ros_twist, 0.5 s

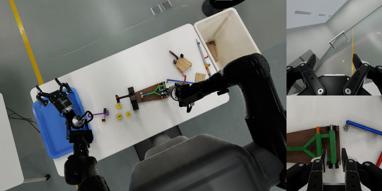R 318 -134 91, 32 4 -95, -13 -99 -8, 29. L 539 455 228, 94 30 13, 32 -72 -62, 88. Camera 235 51 926, 11 -4 -99, -33 -94 0

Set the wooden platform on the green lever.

right_twist: {linear: {x: 0.031, y: -0.039, z: -0.002}, angular: {x: 0.31, y: 0.06, z: -0.61}}
right_gripper: {position: 0.030}
left_twist: {linear: {x: 0.000, y: 0.000, z: 0.000}, angular: {x: 0.00, y: 0.00, z: 0.00}}
left_gripper: {position: 0.088}
